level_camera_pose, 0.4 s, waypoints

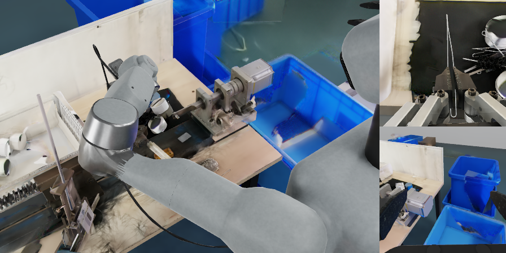R 449 685 1088, -81 27 52, 54 1 84, 100. L -208 995 972, -25 92 30, 77 0 64, 5. Camera 1077, 0 72 69, 100 0 0
R612671522419527552554501584100 L448749493475592530577500564005

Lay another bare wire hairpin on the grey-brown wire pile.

L449723492474591532577500564000
